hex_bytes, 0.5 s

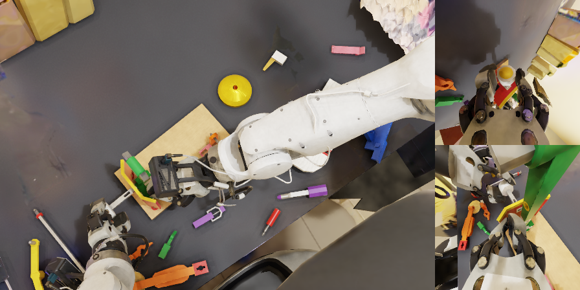R -124 915 151, -85 46 -28, -26 10 96, 0. L -218 925 120, -24 68 69, -46 -71 54, 37. Camera 1001, 0 96 27, 100 0 0

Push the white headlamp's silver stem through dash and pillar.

800800800800800800FFF77D7FD82C800800800FFF
